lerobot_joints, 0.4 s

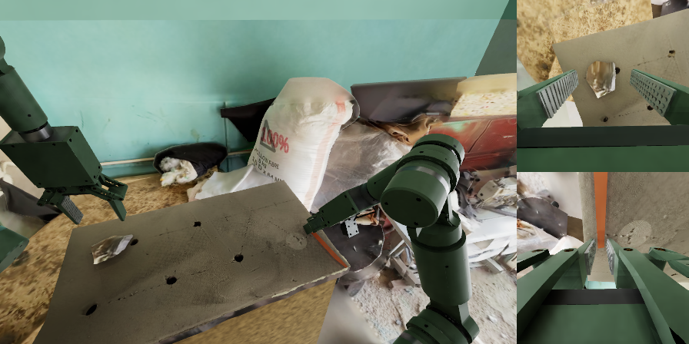R joints 153 -113 60 96 16 -127 23, 538 -137 498, 46 27 -85, -49 87 1, 18. L joints -162 -81 129 -110 -67 140 -83, 482 326 579, 21 2 -98, 11 -99 0, 78. Torso joints 353. Base. Camera 106 -2 942, 83 0 -55, 0 -100 0
{"right_j1.pos": 153.1, "right_j2.pos": -112.9, "right_j3.pos": 60.0, "right_j4.pos": 96.3, "right_j5.pos": 15.8, "right_j6.pos": -126.6, "right_j7.pos": 22.7, "right_grip.pos": 21, "left_j1.pos": -161.9, "left_j2.pos": -80.9, "left_j3.pos": 129.0, "left_j4.pos": -110.2, "left_j5.pos": -67.0, "left_j6.pos": 140.3, "left_j7.pos": -82.7, "left_grip.pos": 92, "t1.pos": 353.5, "forward.pos": 0.0, "left.pos": 0.0, "turn_left.pos": 0.0}

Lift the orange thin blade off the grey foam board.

{"right_j1.pos": 153.1, "right_j2.pos": -112.9, "right_j3.pos": 59.7, "right_j4.pos": 96.5, "right_j5.pos": 15.6, "right_j6.pos": -126.6, "right_j7.pos": 22.7, "right_grip.pos": 12, "left_j1.pos": -161.9, "left_j2.pos": -80.9, "left_j3.pos": 129.0, "left_j4.pos": -110.2, "left_j5.pos": -67.1, "left_j6.pos": 140.3, "left_j7.pos": -82.7, "left_grip.pos": 94, "t1.pos": 353.5, "forward.pos": 0.0, "left.pos": 0.0, "turn_left.pos": 0.0}
